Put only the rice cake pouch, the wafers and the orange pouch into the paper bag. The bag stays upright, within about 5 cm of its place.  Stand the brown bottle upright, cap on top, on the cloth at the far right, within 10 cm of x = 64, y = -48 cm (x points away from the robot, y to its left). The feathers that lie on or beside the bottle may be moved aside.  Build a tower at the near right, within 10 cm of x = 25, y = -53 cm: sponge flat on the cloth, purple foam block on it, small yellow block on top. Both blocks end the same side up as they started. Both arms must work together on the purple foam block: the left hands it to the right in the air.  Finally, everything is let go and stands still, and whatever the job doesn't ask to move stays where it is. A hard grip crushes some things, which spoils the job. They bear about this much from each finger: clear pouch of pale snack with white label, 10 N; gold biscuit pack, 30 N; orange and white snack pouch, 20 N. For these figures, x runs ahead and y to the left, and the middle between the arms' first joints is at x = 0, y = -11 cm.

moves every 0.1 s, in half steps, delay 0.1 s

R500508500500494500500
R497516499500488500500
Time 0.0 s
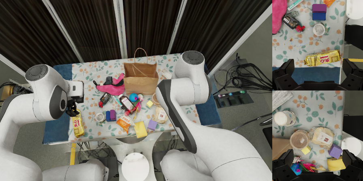C566 R549689326502600498510498401085e561601210 L426686314501600500511500401085e437602196

R495540498500470500500
R492564496501454502500
R490590495501440502500
R489604493501432502500
R490612495498428501500
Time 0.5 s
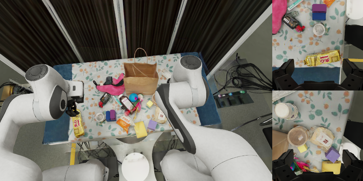C566 R548696325501600500532499405085e562601211 L426686314501600500511500401085e437602196

R490612495498428501500
R490612495498426501500
R490610497498426501500
R490610497497426499500
R490610497497426499500
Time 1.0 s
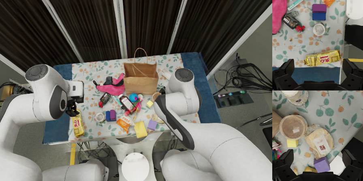C566 R545713324500600501570501429085e565598219 L426686314501600500511500401085e437602196

R488608496497428499500
R490608495497428499500
R492592496497442499500
R495576498497454499500
R499550498497472499500
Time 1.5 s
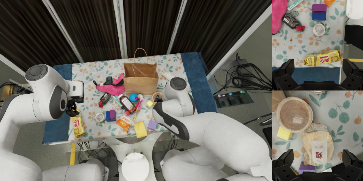C566 R543730323499600501593501464085e565595232 L426686314501600500511500401085e437602196

R500532500497484499500
R503518501499490498500
R503512501500494500500
R503512503
R503512501
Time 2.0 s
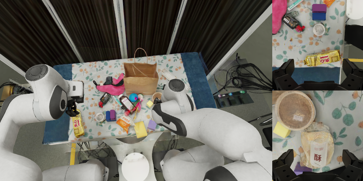C566 R543733323499600500596501472085e564594238 L426686314501600500511500401085e437602196

R503512501
R502510499
R499508498
R500504500
hold
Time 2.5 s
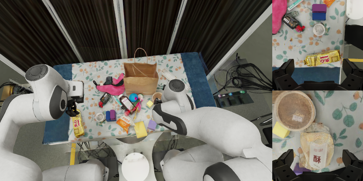C566 R543735323499600500596501473085e565594240 L426686314501600500511500401085e437602196

hold
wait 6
R499516503
R497534503
R496566501
R495596498
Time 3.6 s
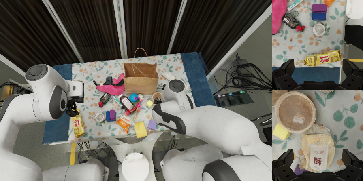C566 R543736324499600501596501473085e563594243 L426686314501600500511500401085e437602196

R497612492
R499620492495502498500
R500604494495502498500
R501584496
R498558501
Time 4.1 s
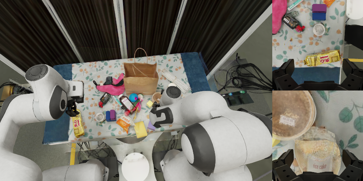C566 R543752323499600501596501474085e555596263 L426686314501600500511500401085e437602196

R493538505
R494526500
R497516499
R500510500
R500506500
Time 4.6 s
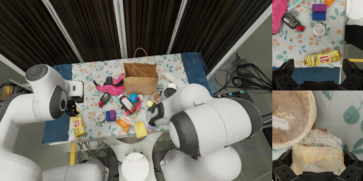C566 R542758324500600500597500474085e549599271 L426686314501600500511500401085e437602196

R500506500
R500506500
R500506500498504501490
R500504500500502500490
R500504500500502500490
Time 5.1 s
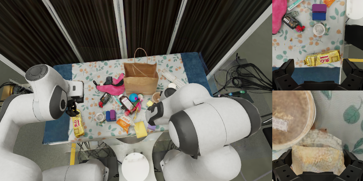C566 R542758324500600500596500473080e549599272 L426686314501600500511500401085e437602196

hold
hold
hold
hold
hold
hold
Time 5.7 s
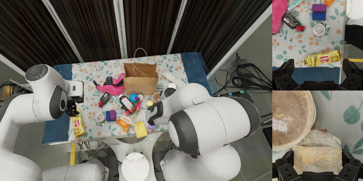C566 R542759324500600501596501472075e549599272 L426686314501600500511500401085e437602196

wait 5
R501488497
R501476497
R501440496
R498406494
R494370494
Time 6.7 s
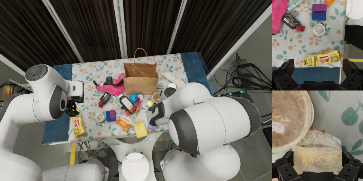C566 R544758324501600499596498473075e550598270 L426686314501600500511500401085e437602196

R487340494504502505500
R487350492505502507500
R494370489506502506500
R501412485508502504500
R505448483
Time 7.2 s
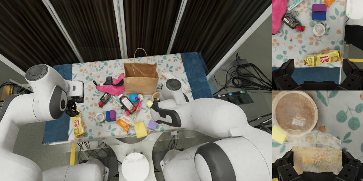C566 R542739325500600498596500473075e562594249 L426686314501600500511500401085e437602196

R505472479
R507482478
R507482483
R505480485
R504478488
